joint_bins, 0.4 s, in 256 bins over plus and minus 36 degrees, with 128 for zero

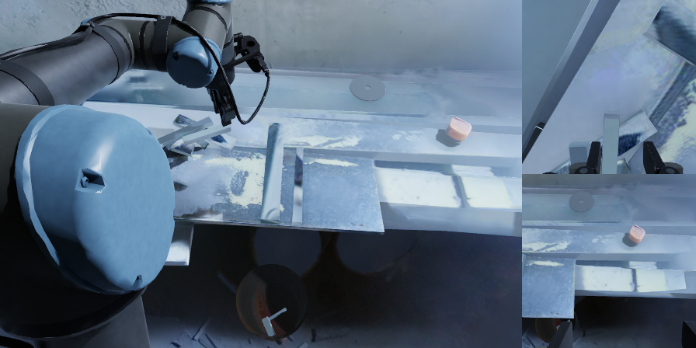R joints -73 -55 -111 -78 82 16, 379 -360 421, 47 -1 -88, -1 -100 1, 88. L joints -94 -118 -87 -65 92 57, 641 128 113, 0 1 -100, -88 -48 0, 39. Camera 73 -2 762, 53 4 -85, 5 -100 -2

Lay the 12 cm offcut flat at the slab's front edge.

128 128 128 128 128 128 255 129 128 128 129 130 134 114
